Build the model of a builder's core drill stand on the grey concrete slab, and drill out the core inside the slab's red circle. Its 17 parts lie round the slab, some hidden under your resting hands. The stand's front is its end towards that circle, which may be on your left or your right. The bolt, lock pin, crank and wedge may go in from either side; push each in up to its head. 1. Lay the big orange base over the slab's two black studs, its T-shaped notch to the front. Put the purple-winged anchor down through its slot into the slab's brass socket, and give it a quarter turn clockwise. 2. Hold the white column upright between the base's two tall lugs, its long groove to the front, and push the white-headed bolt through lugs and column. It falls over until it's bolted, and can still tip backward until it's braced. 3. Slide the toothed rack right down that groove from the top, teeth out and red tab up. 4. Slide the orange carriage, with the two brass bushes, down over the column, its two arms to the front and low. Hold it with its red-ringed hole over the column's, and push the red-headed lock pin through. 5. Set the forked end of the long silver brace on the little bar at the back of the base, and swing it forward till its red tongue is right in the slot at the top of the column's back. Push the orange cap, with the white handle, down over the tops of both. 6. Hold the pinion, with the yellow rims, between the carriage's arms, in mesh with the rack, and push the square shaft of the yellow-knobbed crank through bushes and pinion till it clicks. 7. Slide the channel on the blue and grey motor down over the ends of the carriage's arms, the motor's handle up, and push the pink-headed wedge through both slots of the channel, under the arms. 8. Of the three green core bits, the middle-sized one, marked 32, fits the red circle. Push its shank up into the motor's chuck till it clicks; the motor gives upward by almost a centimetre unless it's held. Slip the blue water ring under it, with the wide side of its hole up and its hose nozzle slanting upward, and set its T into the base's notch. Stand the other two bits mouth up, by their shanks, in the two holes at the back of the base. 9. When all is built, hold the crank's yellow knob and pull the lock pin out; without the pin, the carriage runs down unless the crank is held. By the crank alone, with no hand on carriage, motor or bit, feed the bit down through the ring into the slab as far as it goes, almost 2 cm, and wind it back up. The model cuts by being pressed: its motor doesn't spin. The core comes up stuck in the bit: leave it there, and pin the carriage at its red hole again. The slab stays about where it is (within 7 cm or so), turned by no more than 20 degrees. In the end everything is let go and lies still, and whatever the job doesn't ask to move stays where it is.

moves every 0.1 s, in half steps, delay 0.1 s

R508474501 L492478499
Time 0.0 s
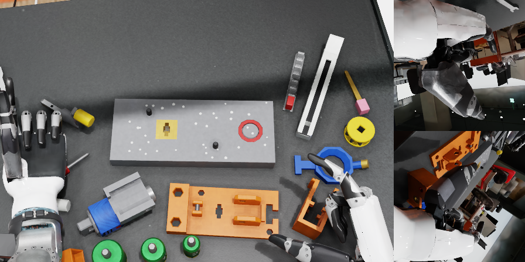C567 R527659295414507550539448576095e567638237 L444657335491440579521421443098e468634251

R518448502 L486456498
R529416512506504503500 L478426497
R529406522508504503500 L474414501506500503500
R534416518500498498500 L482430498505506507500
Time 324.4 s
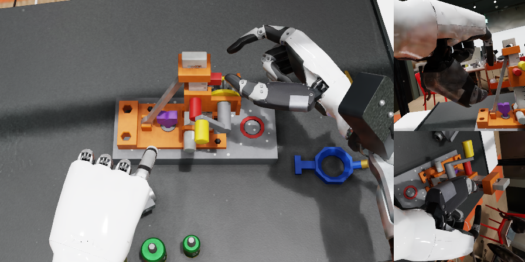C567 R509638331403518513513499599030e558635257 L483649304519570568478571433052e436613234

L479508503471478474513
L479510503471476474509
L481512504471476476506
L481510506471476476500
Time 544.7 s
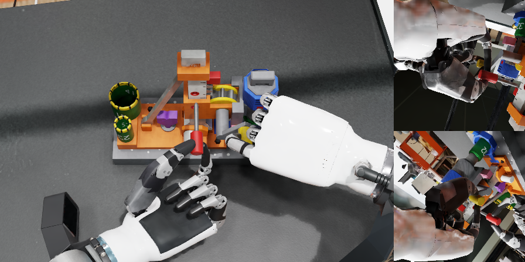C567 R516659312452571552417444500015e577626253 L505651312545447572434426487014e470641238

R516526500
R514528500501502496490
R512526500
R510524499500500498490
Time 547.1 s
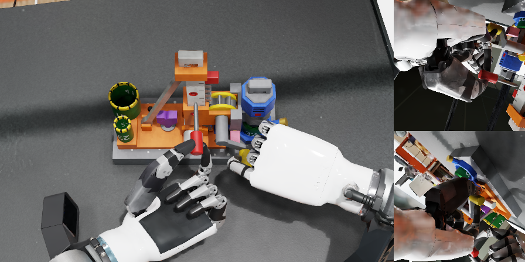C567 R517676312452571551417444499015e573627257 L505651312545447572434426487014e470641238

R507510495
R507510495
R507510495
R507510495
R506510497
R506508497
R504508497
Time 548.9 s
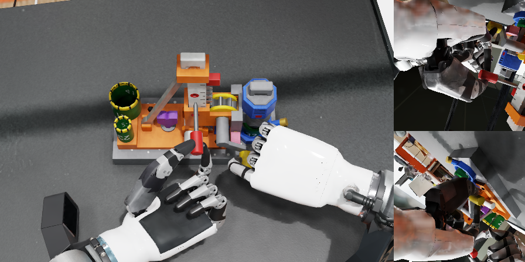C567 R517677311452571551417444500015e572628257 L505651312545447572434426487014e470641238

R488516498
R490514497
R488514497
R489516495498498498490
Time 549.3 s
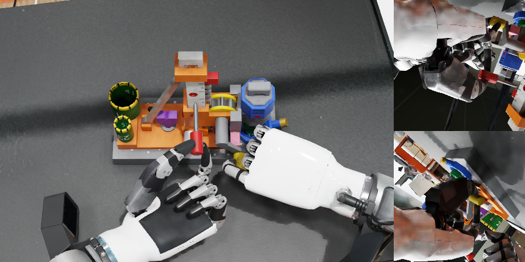C567 R516679312451570552418443499015e570629258 L505651312545447572434426487014e470641238

R487518492e493498511
R489514493
R489514493
R489512493
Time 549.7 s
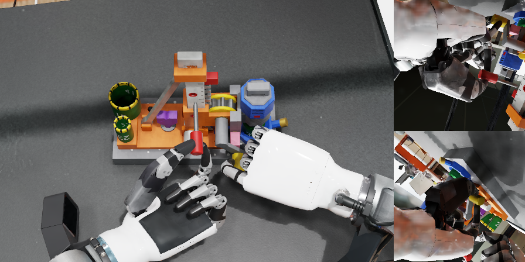C567 R515679312451569552418443498015e570628259 L505651312545447572434426487014e470641238

R489512493494498499490
R489510493494498499490
R489512493494498499490
R491510493
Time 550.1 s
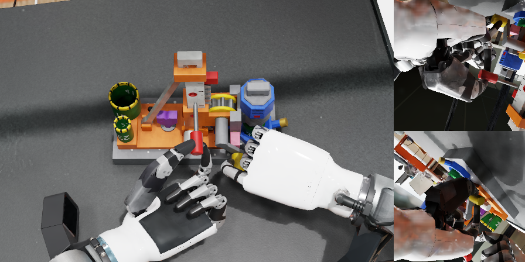C567 R515679312450569552418443498015e570628259 L505651312545447572434426487014e470641238

R491510493
R491510493
R491510493
R491510493
R491510493
R491512493
R500496500498500498490
R509480507500502498490
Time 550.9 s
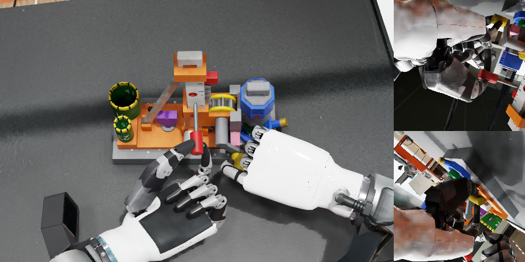C567 R516679312451570552418443498015e571627259 L505651312545447572434426487014e470641238

R511474505
R513470506
R511466507
R509464507
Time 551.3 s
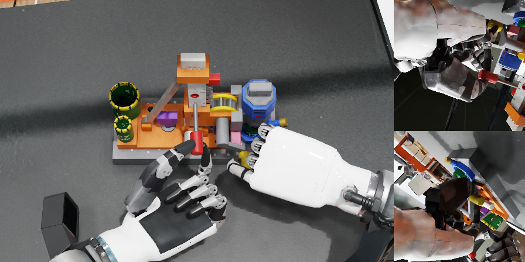C567 R518676311452571551417445499015e573626258 L505651312545447572434426487014e470641238

R505460507
R503456506
R501454508503502504490
R499452508503502506490
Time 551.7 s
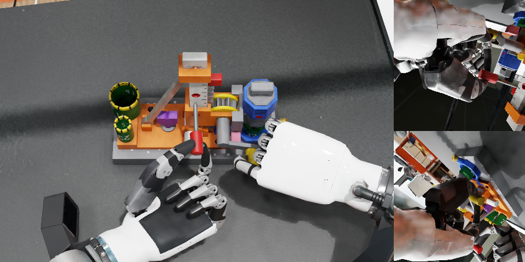C567 R520673311453573550416446500015e577624257 L505651312545447572434426487014e470641238

R497450510503502506490
R495448509505500507490
R491446509505500507490 L500500500500502502491
R489444509505500507490 L498502502502504502491
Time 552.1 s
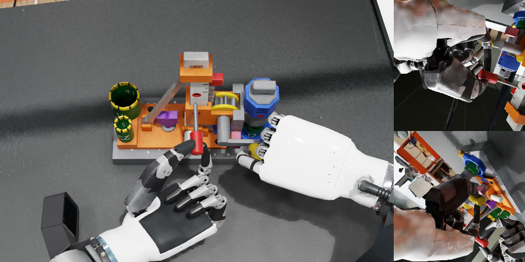C567 R520668311454574550415447501015e579622256 L505651312545447572434426487014e469640239

R485442510505500509490 L498502502501506504491
R481442510505500509490 L502504498503508504491
R477442509507500509490 L509504495503508504491
R475438509509498511490 L506506497503508504491
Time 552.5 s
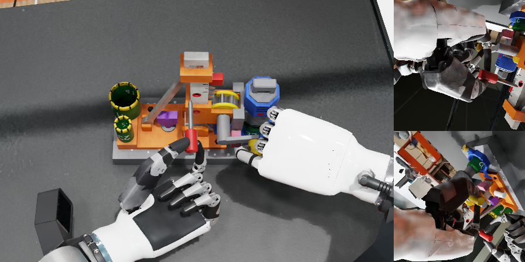C567 R520665311456575550414449503015e580620256 L504651312547447570435425486014e467639240

R471438508509498511490 L506504499503508504491
R466436510508498513490 L504506501501508504491
R461434509508496513490 L504504499501506504491
R457434509508496515490 L504504499
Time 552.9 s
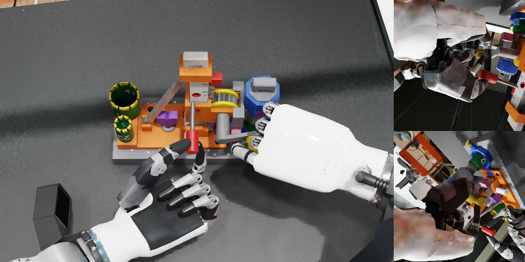C567 R518662311459576550413450504015e581619256 L504652312551446568436424487014e465638242

R455434508510494515490
R449432508510494517490
R445434505512494518490
R441430507512494520490
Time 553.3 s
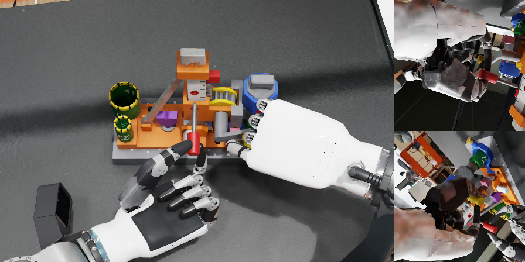C567 R518661311462578549412454506015e581619257 L504652311551447567437424488014e465638243

R434428508513492522490
R429428507513492526490
R425428507513492528490
R421426506513492528490 Le488496498
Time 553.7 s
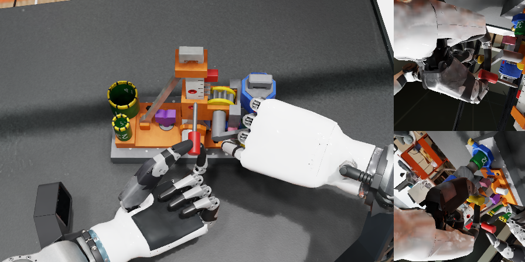C567 R516661311465580549411456507015e580619257 L504652311552447567437423488014e464638243

R427426505513490528490 Le488496498
R427426505515490528490 L498496502
R427428503515490528490
R427428503515490528490
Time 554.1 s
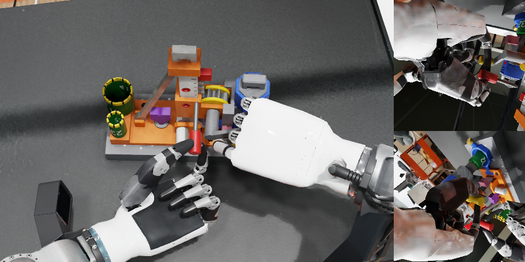C567 R513661311465580549411456508015e579620258 L505652312552447566437423488014e463637243

R429428503515490528490
R431428503515488526490
R431430503515488526490
R431434503515488526490
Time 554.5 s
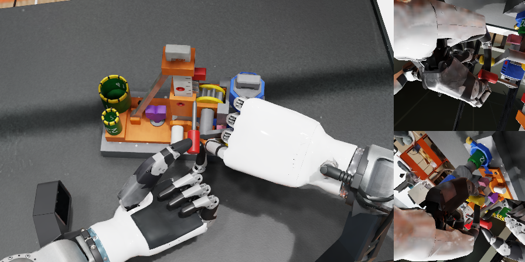C567 R512661311465580549411456507015e578621258 L504652312552446567437424488014e463637243

R435432504515490528490
R437432504515490526490
R441432503515490526490
R441432503513490526490
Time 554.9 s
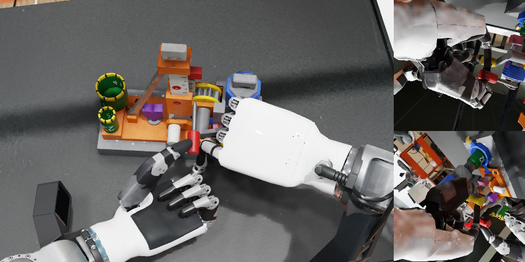C567 R511661312464579549411455507015e578621258 L504652312552447567437423488014e463637243

R441430503513490526490
R441432503513490526490
R443432503513490526490
R443432503513490526490
R443432503513490526490
R443432503513490526490
R443432503513490526490
R443430503513490526490
R443430503513490526490
R500500500500500500490
hold
R492492501
R484482502503496506490
R480476501505496509490
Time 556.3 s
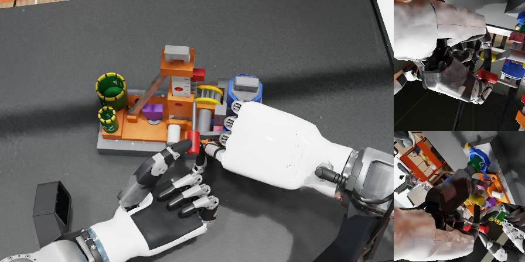C567 R513664311467581549410458509015e578621258 L504652312552447567437423488014e463637243

R480474501505496509490
R480474501505496509490
R480474501505496509490
R482476502505496509490
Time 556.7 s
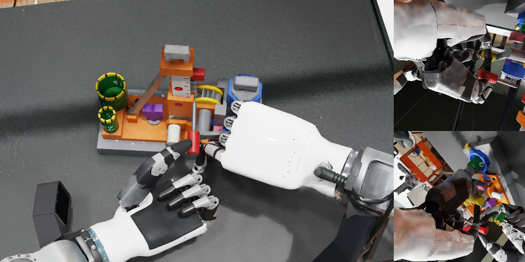C567 R512664311467581549410458509015e578621258 L504652312552447567437423488014e463637243

R484478500503496508490
R486482500503496506490
R488486500501498506490
R490490501
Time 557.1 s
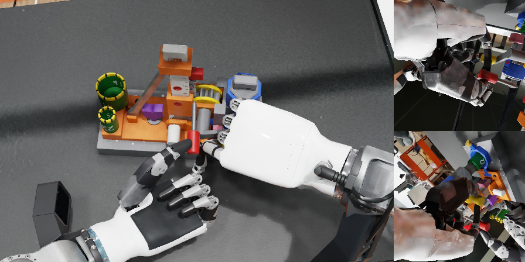C567 R512662312466580549410457508015e578621259 L504652312552447567437423488014e463637243

R492492501
R494492501
R494492501
R494492501
R494492501
R494492501
R494494501
R494494501
R494494501
R494494501
R498494504 L492500501499502504492
R499494506502500500490 L485500504497504510492
R497492506 L481500506496506514492
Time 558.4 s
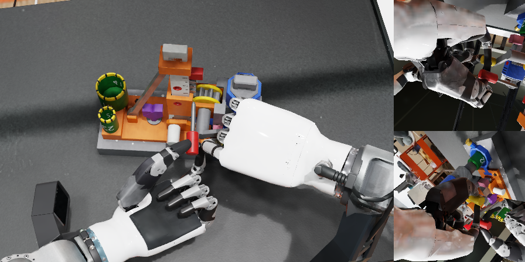C567 R511662312465580549411456508015e578621259 L503653312554449567439421489014e462637243

R497492506 L481496508497508512492
R497492506 L477494509497504510492
R497492506 L481498508497504510492
R497492506 L487498504497504508492
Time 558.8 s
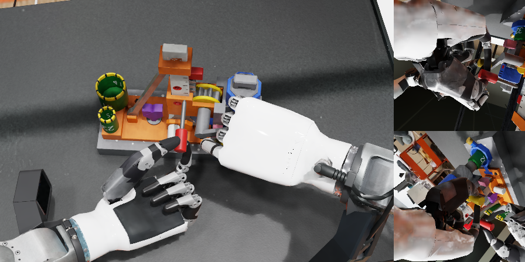C567 R511661312465580549410456507015e578621259 L501654312561456566445417495014e459634246

R495490505 L481492508499504508492
R495490505 L483496506499504508492
R495490505 L485498504497504508492
R495490505 L494500501497504506492
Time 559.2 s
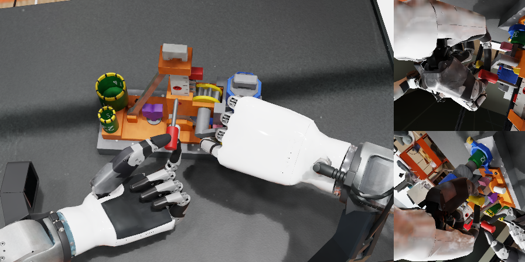C567 R511661312465580549410457508015e578620259 L497653313564459565449414496014e457632248

R497492506
R497492506 L498494504
R497494506 L499494504
R497494506 L499494504
